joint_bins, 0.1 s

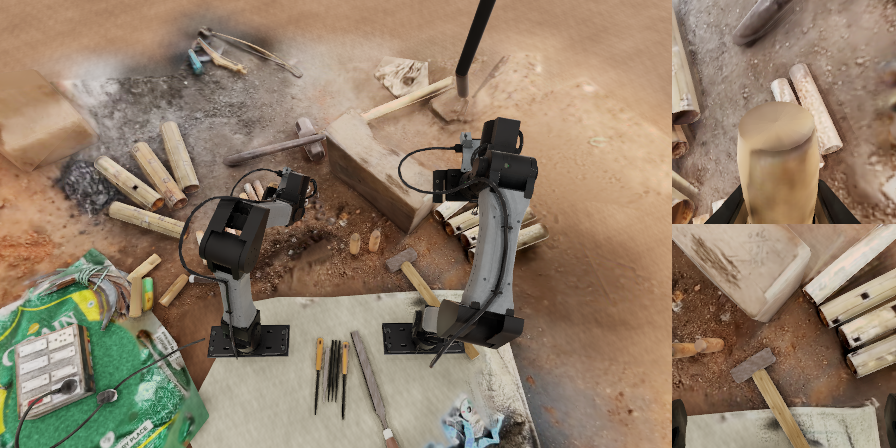R joints -13 76 98 -85 -5 -10, 268 -279 403, 45 -2 -89, -4 -100 0, 98. L joints -20 110 54 1 -43 6, 427 200 140, 63 50 -59, 5 -79 -62, 30. Camera -158 -1 1064, 46 0 -89, -2 -100 0

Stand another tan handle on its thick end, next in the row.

128 128 128 128 128 128 255 113 129 119 147 123 118 40
